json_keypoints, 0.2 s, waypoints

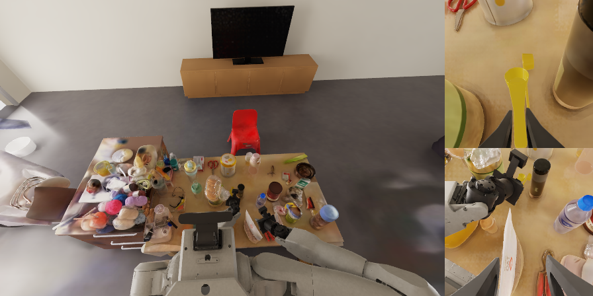R 299 -273 304, 63 33 -71, 46 -89 0, 45. L 544 -127 72, 78 3 -62, -9 -98 -17, 14. Camera -50 -58 1395, 64 -1 -77, -3 -100 -2
{"right": {"points": [223.3, -312.5, 388.8, 283.6, -244.3, 304.1, 313.7, -302.3, 304.0]}, "left": {"points": [449.8, -130.9, 146.4, 542.4, -143.7, 69.3, 545.6, -110.8, 74.9]}}

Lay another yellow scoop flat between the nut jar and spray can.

{"right": {"points": [223.7, -311.4, 388.1, 282.8, -242.1, 303.2, 313.5, -300.4, 302.6]}, "left": {"points": [472.5, -122.8, 131.2, 563.1, -131.3, 51.8, 565.5, -104.6, 56.4]}}
